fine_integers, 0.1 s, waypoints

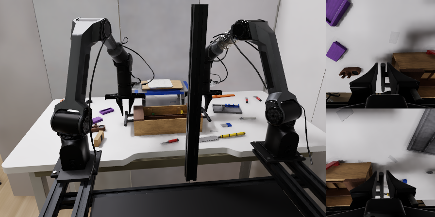R 331 -155 46, -14 0 -99, 0 -100 0, 23. L 327 178 47, -14 1 -99, 0 -100 -1, 23. Camera -617 126 475, 91 -10 -40, -11 -99 0
33054,-15511,4599,31331,36,-2213,2253,32671,17759,4672,-31218,17,2118,2256

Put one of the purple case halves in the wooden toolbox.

33036,-15452,5353,31361,-21,-2210,2226,32697,17676,5558,-31272,-50,2052,2172
